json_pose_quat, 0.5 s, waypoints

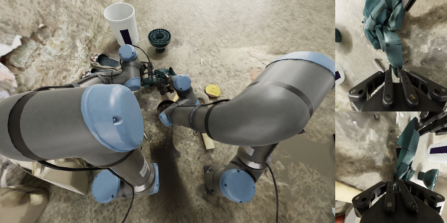R 593 27 67, 56 26 -79, 72 33 62, 9. L 610 196 85, 27 0 -96, -96 -5 -27, 18. Camera 77 14 769, 40 0 -92, 0 -100 0
{"right": {"position": [0.593, 0.027, 0.067], "rotation": [0.173, 0.509, 0.796, 0.277], "gripper": 0.009}, "left": {"position": [0.610, 0.196, 0.085], "rotation": [0.095, -0.718, 0.682, -0.098], "gripper": 0.018}}

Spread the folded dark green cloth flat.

{"right": {"position": [0.592, 0.027, 0.068], "rotation": [0.174, 0.507, 0.798, 0.276], "gripper": 0.000}, "left": {"position": [0.608, 0.195, 0.082], "rotation": [0.091, -0.719, 0.682, -0.097], "gripper": 0.000}}
